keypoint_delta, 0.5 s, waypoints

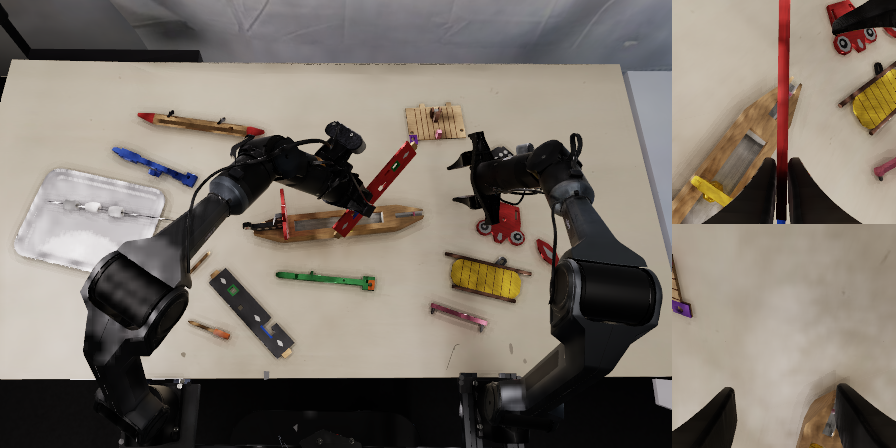R 249 837 392, -42 87 27, 20 38 -90, 53. L 62 780 340, 64 76 8, 58 -41 -70, 5. Camera 933, 2 94 34, 100 -2 0

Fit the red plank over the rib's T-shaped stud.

R484523507515523481508502464 L468489467464527520472512519
